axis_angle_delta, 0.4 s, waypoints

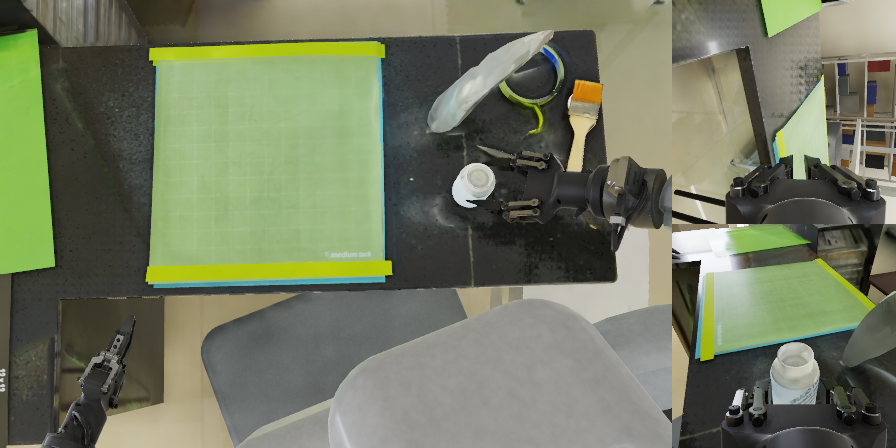R 281 -259 60, 46 67 -58, 82 -57 -1, 51. L 275 262 60, 73 -60 -34, 26 -22 94, 15. Camera 120 19 1215, 15 -6 -99, -37 -93 0

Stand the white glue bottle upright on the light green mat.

right position: 0.2 -0.1 1.6; rotation: -0.29 -0.93 -0.21 0.6; gripper: 3.6
left position: 0.0 0.0 0.0; gripper: 1.5
